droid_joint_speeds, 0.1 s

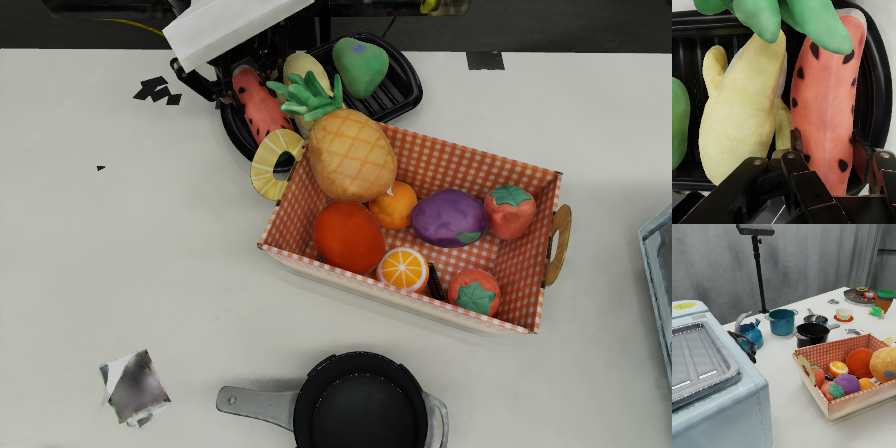R joints 4 16 2 -154 71 170 87, 367 8 50, 8 19 -98, 49 -86 -13, 39. Camera 797 104 555, -45 0 -89, 1 100 0

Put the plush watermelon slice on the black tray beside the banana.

[0.04, -0.10, -0.06, -0.06, -0.17, -0.03, 0.17, 0.48]
